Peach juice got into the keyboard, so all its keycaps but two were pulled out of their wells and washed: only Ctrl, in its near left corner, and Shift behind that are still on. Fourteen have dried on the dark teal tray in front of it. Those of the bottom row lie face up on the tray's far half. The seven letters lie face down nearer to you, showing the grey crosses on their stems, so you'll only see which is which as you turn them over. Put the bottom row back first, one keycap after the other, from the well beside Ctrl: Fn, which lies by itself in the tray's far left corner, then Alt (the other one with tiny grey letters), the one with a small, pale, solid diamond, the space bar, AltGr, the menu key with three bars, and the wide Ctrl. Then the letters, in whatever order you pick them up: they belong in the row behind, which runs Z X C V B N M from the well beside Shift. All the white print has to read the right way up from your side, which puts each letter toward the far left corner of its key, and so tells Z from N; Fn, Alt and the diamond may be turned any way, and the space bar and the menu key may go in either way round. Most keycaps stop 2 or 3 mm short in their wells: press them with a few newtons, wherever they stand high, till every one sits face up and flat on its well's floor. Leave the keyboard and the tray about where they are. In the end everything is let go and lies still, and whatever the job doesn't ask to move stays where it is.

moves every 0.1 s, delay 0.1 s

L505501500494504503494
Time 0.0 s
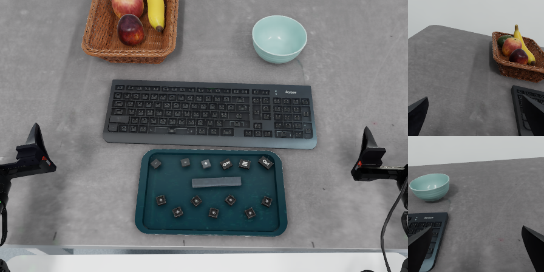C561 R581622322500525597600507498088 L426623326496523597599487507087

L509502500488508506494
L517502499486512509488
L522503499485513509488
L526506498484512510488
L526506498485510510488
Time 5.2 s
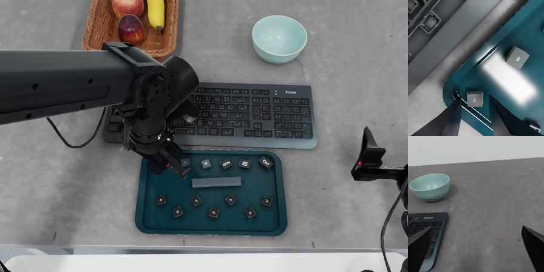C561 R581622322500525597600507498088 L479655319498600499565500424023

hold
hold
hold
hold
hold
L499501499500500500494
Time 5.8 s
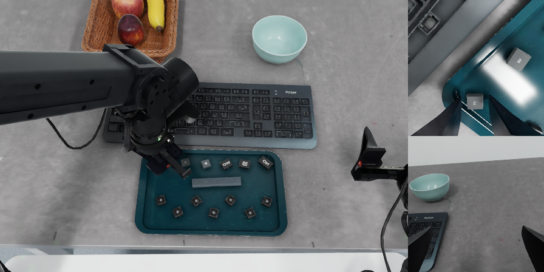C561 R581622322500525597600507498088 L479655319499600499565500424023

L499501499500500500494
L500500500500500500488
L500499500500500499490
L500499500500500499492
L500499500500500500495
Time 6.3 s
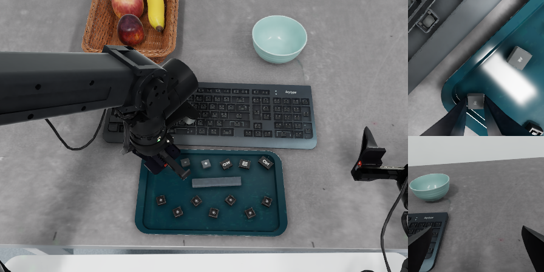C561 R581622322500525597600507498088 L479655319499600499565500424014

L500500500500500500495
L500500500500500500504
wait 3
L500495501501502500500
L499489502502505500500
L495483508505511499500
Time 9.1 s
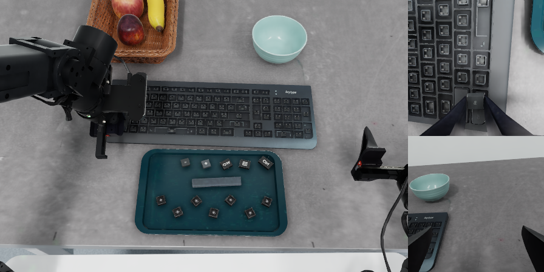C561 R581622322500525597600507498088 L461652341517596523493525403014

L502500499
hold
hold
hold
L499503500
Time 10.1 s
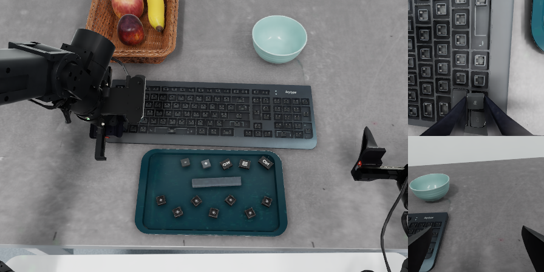C561 R581622322500525597600507498088 L461655340518596523493525403014

L499502497
L498501498
L497501499
L497501499
L498501499
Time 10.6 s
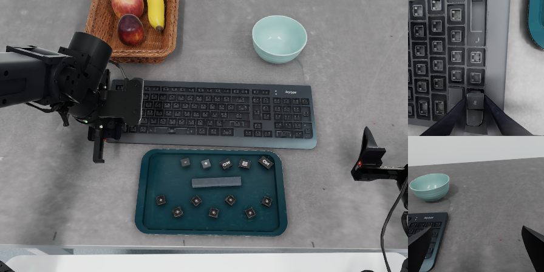C561 R581622322500525597600507498088 L460655340519595523493525403014

L498501499
L498501499
L498501499
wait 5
L499500499500499501514
L499500499500499501506
hold
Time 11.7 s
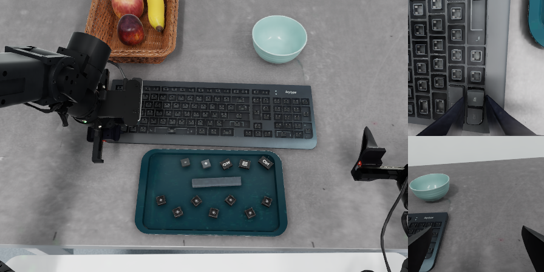C561 R581622322500525597600507498088 L459655340518596523493525403023

hold
hold
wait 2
L502498501495500506500
L502496501490500511500
L502494500487499514500
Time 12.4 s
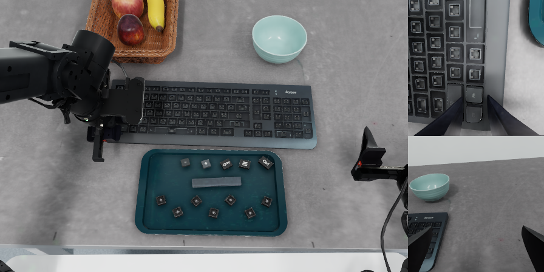C561 R581622322500525597600507498088 L460654341509598516491517402020

L500495497485499515500
L499498496490499510500
L498500495495500504500
L499499497
hold
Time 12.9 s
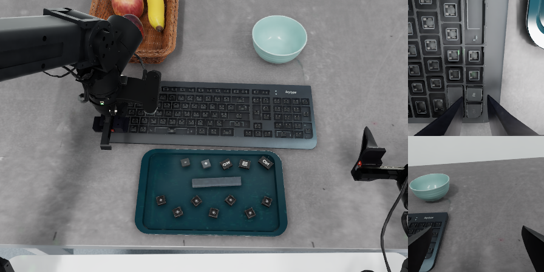C561 R581622322500525597600507498088 L459653339498600505491505401020

hold
L501499501
hold
hold
L501502500500500500494
L502503500500500500494
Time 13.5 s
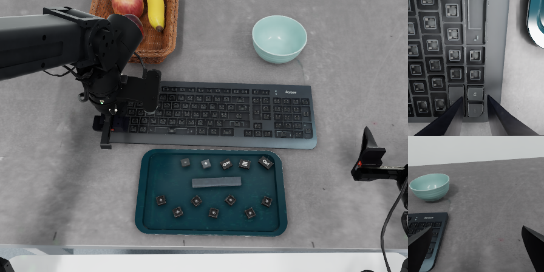C561 R581622322500525597600507498088 L459653339498600505491505401017

L501505500500500500490
L501506500500500500492
L501507500
L501507500
L501505499
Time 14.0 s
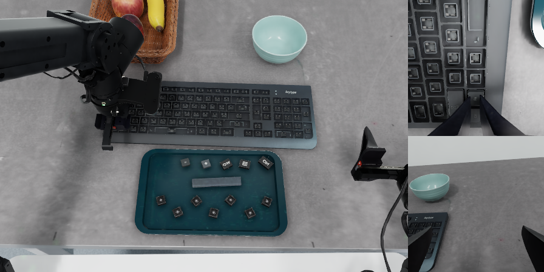C561 R581622322500525597600507498088 L459655340498600505491505401006

L501504499
L501503500
L500503500
L500504499
L501503499
L501503499
L501503499
L503496498500499500517
L505488496500498499517
L515481489499494499510
L524476484499492499500
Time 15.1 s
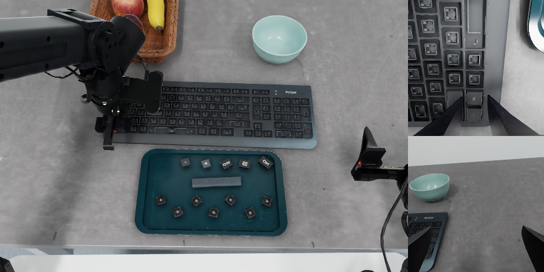C561 R581622322500525597600507498088 L462651339498600505494505400022

L531481479498491500500
L531486478498491500500
L527490481498492500500
L527494481499492500500
L528497481499492500500
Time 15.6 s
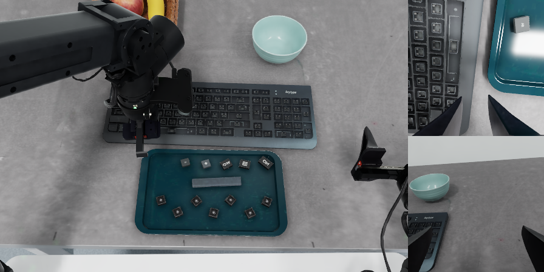C561 R581622322500525597600507498088 L478644329498600503505503400022

L528499482499492500500
L516499490499494500500
L513501492499495500500
L513503492499495500500
L515504490499495499500
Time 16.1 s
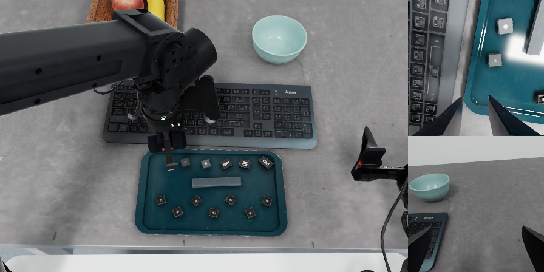C561 R581622322500525597600507498088 L486645324498600501512501401022

L513503492500495499500
L511502495500496499500
L508501497
L506503498500497499500
L506505498500496500500
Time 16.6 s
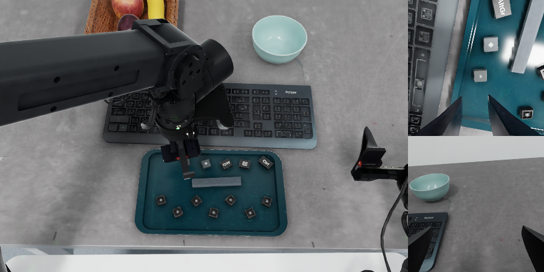C561 R581622322500525597600507498088 L490646321498600500516500401022

L506506498500495500500
L506506498500495499500
L505505499500496499500
L503503499
L502502498
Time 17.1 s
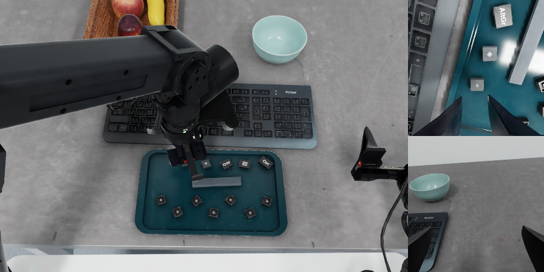C561 R581622322500525597600507498088 L491648320498600499522500402022

L501501499
hold
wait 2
L501506500
L501510500
L501511500
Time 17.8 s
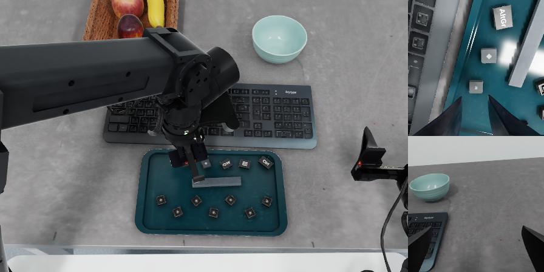C561 R581622322500525597600507498088 L492650320498600499522500403022

L502509500
L502508500
L501506500
L501506500
L501507500
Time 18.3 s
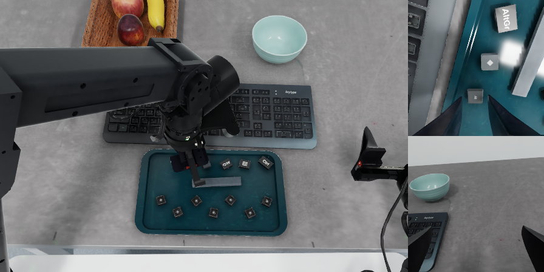C561 R581622322500525597600507498088 L492654320498600499522500403022

L500506500
L500503500
hold
hold
hold
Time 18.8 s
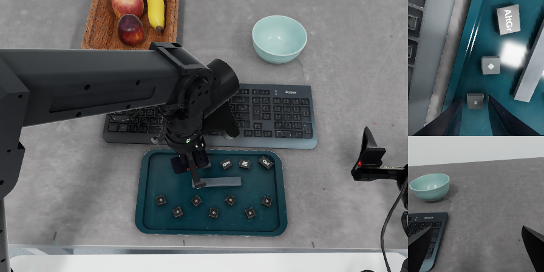C561 R581622322500525597600507498088 L492655320498600500522500403022

L500501500500501500494
L500500500500501500494
L500500500500501500489
L500500500500501500490
L500500500500500500492
L500500500500500500495
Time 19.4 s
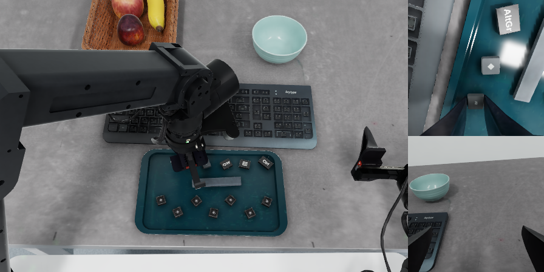C561 R581622322500525597600507498088 L492655320499600500522500402014

L500500500500500500495
L500500500500500500504
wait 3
L498493502501501499500
L496486503502502499500
L488480511505505497500
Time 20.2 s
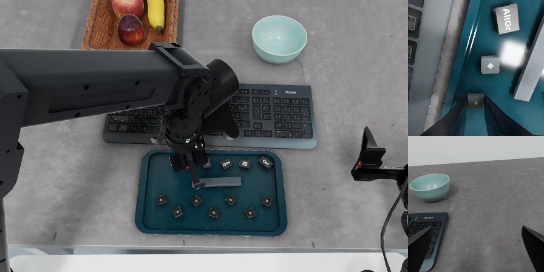C561 R581622322500525597600507498088 L491652320500600501520501402014

L480478518507507497500
L473483525508508497500
L472489527507509497500
L477493522506507497500
L478496521506507497500
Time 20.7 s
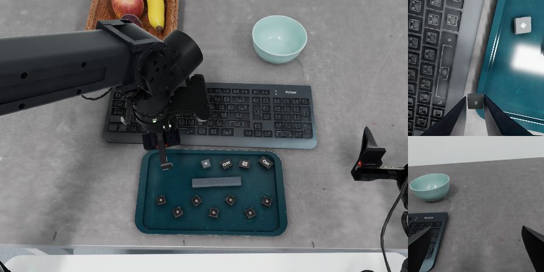C561 R581622322500525597600507498088 L480647330505599509511509401014

L479499521506508496500
L479500521506507497500
L489499513504505498500
L492501509504505497500
L491503508504505497500
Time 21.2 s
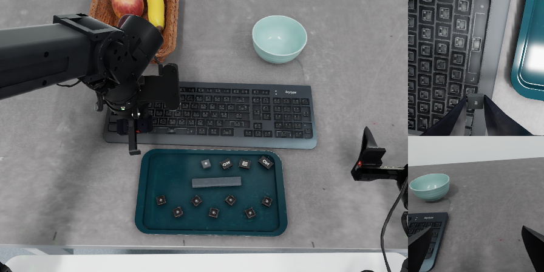C561 R581622322500525597600507498088 L472648337509598515502515401014

L490503509504504497500
L493502509504504497500
L495501507503503497500
L497500505502502498500
L498501503503503498500
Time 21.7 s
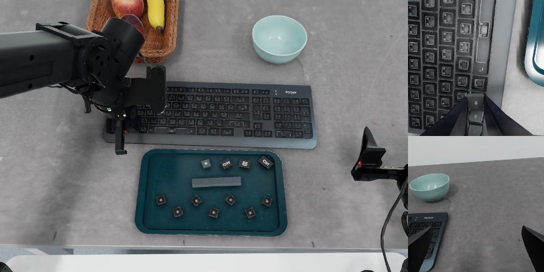C561 R581622322500525597600507498088 L468650340513598518498519402014

L498503502504504497500
L498504503505505497500
L499503504505505496500
L500500503504503497500
L501498503502501498500
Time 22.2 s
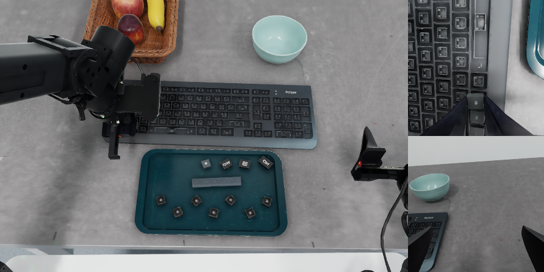C561 R581622322500525597600507498088 L466653340517596522493524403014

L502497502
L501497502
L501497502
L501497502
L501498501
hold
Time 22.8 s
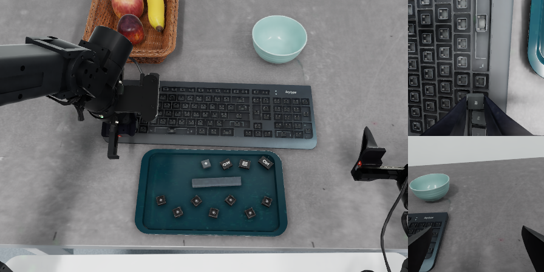C561 R581622322500525597600507498088 L467652341518596523493524403014

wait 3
L499502500
L498505499
L498505499
L498505498
L498505497
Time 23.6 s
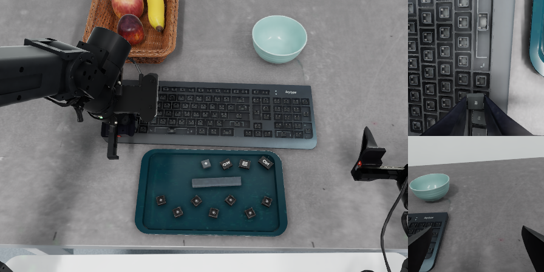C561 R581622322500525597600507498088 L466653341518596523493525403014

L498505495
L498503496
L498502498
L496502498
L497502498
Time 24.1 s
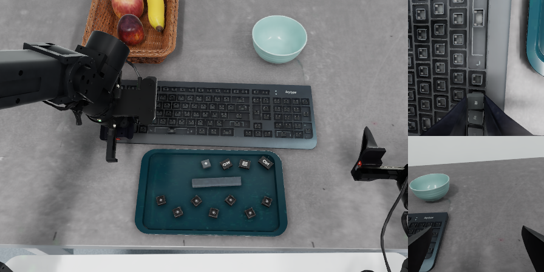C561 R581622322500525597600507498088 L465654340518596523493525403014

L498501498
L498501498
L498502498
L498502498
L498502498
L498502499
L498502499
L498501499
L498501499
L498501499
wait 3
L499501500500500501514
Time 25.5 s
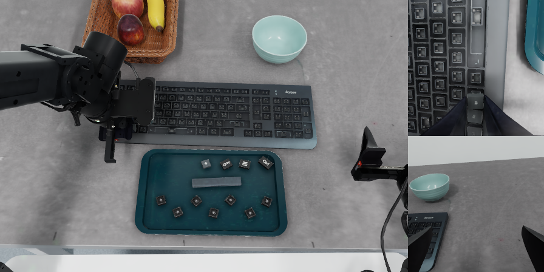C561 R581622322500525597600507498088 L465654340518596523493525403016

L499500500500500501506
hold
L504499502
L504499502
L504499502
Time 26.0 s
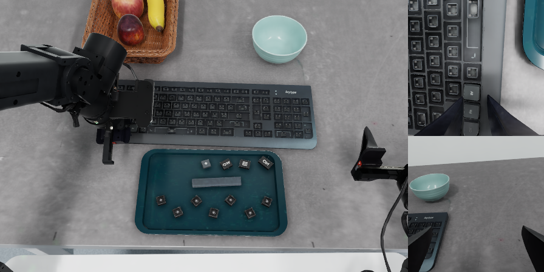C561 R581622322500525597600507498088 L464655339516596523493524403020

L504498501
L503497501496500504500
L502496501490499510500
L499497499486498515500
L496499495485498517500
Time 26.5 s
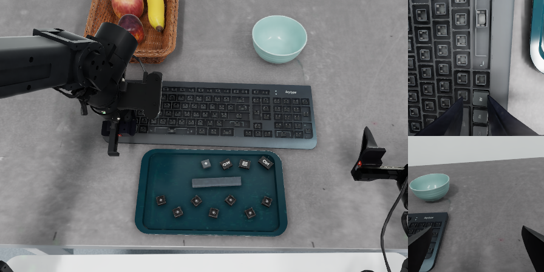C561 R581622322500525597600507498088 L466653341509599514491515402020

L495500493490498512500
L494500493495499506500
L495500496498499503500
L497500499
L497500500
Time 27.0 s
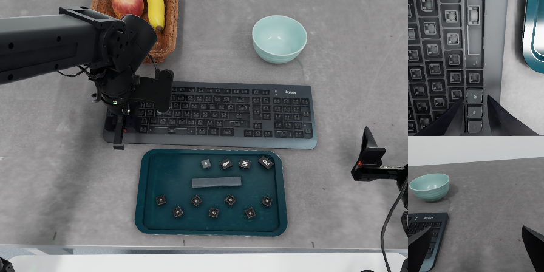C561 R581622322500525597600507498088 L465652339499600506490506401020

L497501499
L498501499
hold
hold
L500501500500500500494
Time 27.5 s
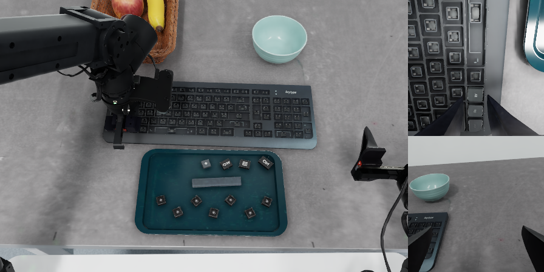C561 R581622322500525597600507498088 L465652339498600506491505401020

L501503500500500500494
L501505500500500500490
L501506500500500500492
L501506501
L501506501
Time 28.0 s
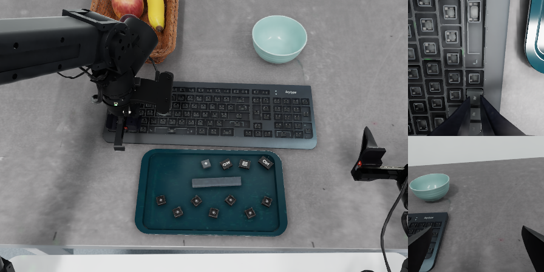C561 R581622322500525597600507498088 L465654339498600505491505401006

L501504501
L501503500
L501503500
L500503501
L500503501
L501503500
L501503500
L501502501
L503494499500499500517
L506486497500498500517
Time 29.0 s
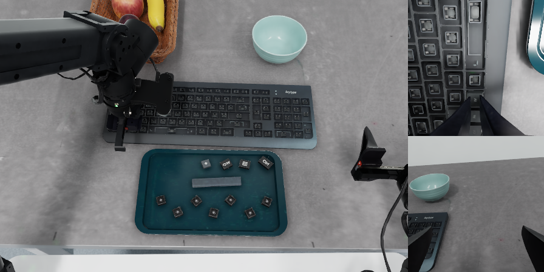C561 R581622322500525597600507498088 L465654339498600505492505400012

L518480489499495499510
L528475483499491499500
L534480480499491499500
L532485480498491499500
L530489481498492500500
